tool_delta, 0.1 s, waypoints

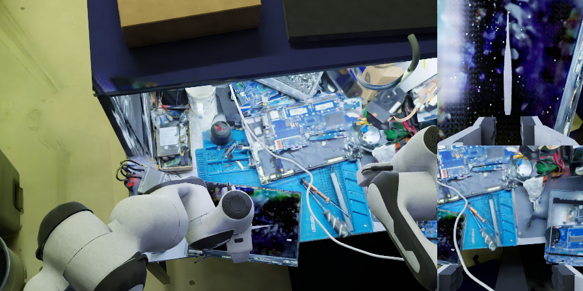R 417 1250 346, -2 100 -2, 100 2 4, 78. L 41 1496 284, 0 100 0, 16 0 -99, 22. Camera 1548, 0 94 33, 100 0 0

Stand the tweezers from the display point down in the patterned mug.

L502499506500500501499
